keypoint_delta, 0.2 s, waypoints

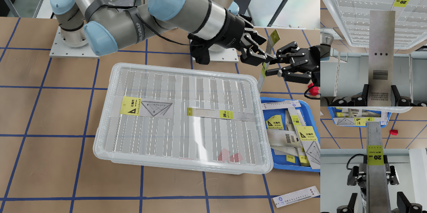R 296 380 394, 90 43 3, -3 0 100, 59. L 343 449 396, -94 34 -1, 1 0 -100, 34. Camera 830, 5 87 49, 100 -6 0

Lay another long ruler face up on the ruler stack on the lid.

R503500500499500536501500463 L500500500500500511500500489
